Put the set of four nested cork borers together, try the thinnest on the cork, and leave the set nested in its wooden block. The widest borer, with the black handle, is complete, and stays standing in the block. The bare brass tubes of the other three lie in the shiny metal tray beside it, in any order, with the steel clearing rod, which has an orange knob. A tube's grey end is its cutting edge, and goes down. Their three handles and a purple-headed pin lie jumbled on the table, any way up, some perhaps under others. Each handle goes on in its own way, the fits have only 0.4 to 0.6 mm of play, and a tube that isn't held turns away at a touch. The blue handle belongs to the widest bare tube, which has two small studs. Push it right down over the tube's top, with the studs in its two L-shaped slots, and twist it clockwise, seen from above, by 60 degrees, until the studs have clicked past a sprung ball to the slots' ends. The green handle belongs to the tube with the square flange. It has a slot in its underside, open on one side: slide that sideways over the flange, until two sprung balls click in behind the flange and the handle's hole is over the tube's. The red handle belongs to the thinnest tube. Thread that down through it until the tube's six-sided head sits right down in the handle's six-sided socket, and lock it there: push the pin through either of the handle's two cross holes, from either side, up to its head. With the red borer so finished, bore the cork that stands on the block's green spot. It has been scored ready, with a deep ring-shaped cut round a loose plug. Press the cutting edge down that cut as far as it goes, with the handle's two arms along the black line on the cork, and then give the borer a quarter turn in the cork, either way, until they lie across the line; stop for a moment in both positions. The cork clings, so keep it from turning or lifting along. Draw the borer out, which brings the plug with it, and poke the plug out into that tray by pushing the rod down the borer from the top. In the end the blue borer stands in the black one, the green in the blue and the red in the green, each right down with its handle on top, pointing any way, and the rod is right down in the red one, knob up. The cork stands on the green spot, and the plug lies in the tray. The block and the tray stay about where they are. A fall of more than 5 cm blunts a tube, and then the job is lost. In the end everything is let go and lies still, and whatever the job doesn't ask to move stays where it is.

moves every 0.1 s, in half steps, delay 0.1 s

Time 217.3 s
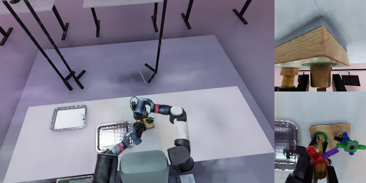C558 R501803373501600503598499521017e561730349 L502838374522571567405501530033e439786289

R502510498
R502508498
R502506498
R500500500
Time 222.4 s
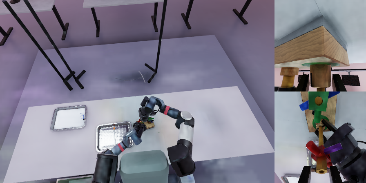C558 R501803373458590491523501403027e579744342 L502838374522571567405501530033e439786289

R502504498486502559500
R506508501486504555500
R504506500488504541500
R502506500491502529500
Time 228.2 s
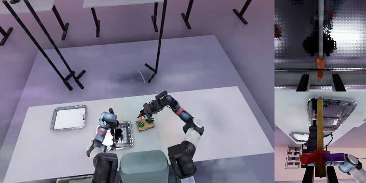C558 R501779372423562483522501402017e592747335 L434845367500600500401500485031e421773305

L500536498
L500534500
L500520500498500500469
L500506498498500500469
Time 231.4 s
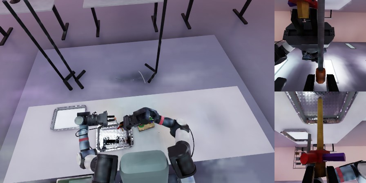C558 R458787351421561491510499401017e569759336 L452761357599502510490500599015e406770290

hold
hold
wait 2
R500528500
R500556500
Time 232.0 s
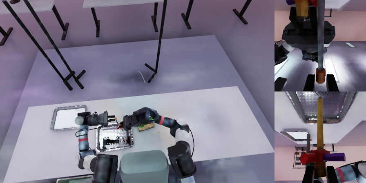C558 R458787351421560492510500401017e569760336 L452761357599503510490500599015e404769289

R504592496
R502606496 Le485488494
R502590496 L515502490e486492482
R501562494e489530473 L528506479496500502490
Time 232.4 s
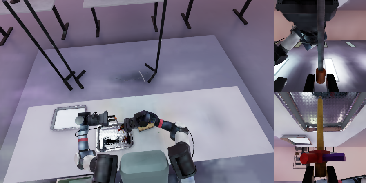C558 R458804352421561492510500401017e568765332 L453761357599502510490499599015e403769288

R500528496e492520481 L537504472
R502512498 L539504472
L524508482
L509510493
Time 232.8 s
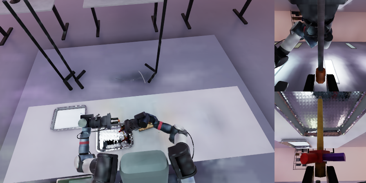C558 R458810351421561492510499400017e567769329 L460762352599503510490501599015e404771283

L502506500
hold
hold
hold
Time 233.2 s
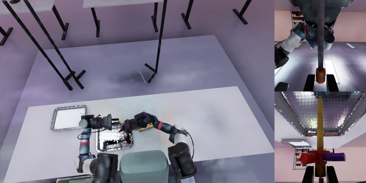C558 R458810351421561492510499401017e567769328 L460763352599503510490501599015e404771282

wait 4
R500498498
R500498496
R500496498
R500496500
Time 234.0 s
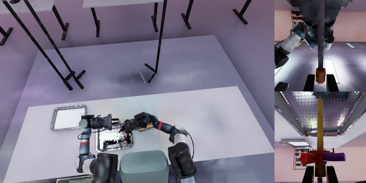C558 R458810351421561491510499401017e567769328 L460763352599503510490501599015e404771282

R500494500
R500494502
R502494502
R502494502
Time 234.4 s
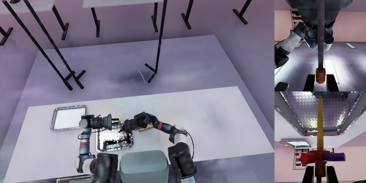C558 R458809351421561491510499401017e567769328 L460763352599503510490501599015e404771282

R500494502
R500492502
R500490502
R500488502
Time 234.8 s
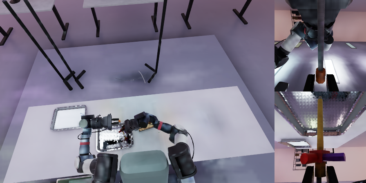C558 R459809350421561491510499401017e567769329 L460762352599502510490501599015e404771282

R498490504
R500500500500500500490
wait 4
R500504500
R500508500
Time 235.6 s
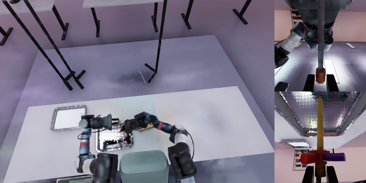C558 R459809350422561491510498401017e568769329 L460763352599503510490501599015e404771282

R498514500
R498518498
R500510496
R502496498
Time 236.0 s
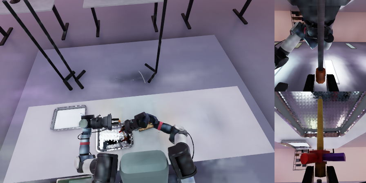C558 R459811351421561491510499401017e567769328 L460763352599503510489501599015e404771282

R500494498
hold
hold
hold
